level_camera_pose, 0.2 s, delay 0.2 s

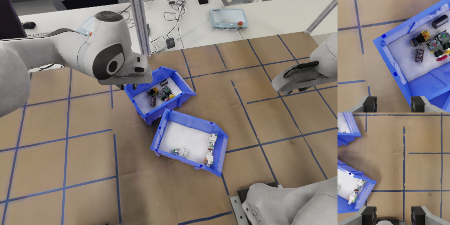R 386 404 261, 1 100 0, 98 -1 20, 37. L -163 545 361, -4 99 -10, 100 5 8, 37. Camera 799, 0 91 41, 100 0 0
R596601315501600500598499520037 L459636340496599490600505508037

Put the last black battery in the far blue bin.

L442621328500600496598501518038
